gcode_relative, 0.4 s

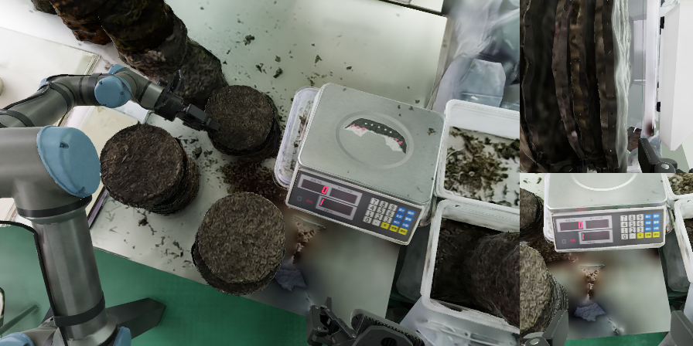R 351 -250 500, 49 0 -87, 2 -100 1, 88. L 673 200 111, 1 -96 -29, 1 -29 96, 46. Camera 355 -81 1152, 23 10 -97, 39 -92 0

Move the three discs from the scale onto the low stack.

T2 G91 G1 X-20.3 Y31.8 Z11.0 A-0.5 B0.0 C-4.2 S61.7
